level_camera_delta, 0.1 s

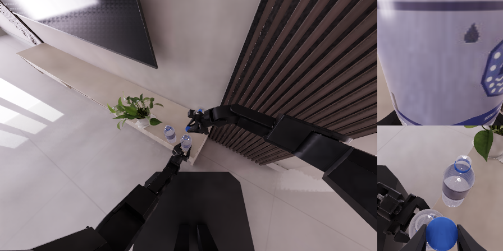R 2 473 254, -76 65 -1, -2 0 100, 28. L -15 659 235, 47 8 88, 88 0 -47, 59. Base. Camera 713, 0 87 50, 100 0 0

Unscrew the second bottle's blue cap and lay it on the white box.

R511504510499516500472 L500500500500500500460 B500500500
